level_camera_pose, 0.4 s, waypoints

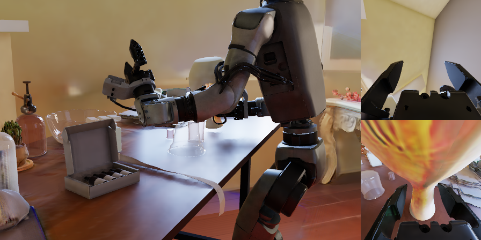R 106 241 1281, -99 8 10, 9 -6 99, 58. L -122 54 1021, -34 -74 58, 26 -66 -70, 81. Camera 308, 0 21 98, 100 -1 0
R527560570401508510509494599058 L470514505466426558526434430081

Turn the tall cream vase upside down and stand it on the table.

R525559569401503510510499600017 L470514505466425558526434429082
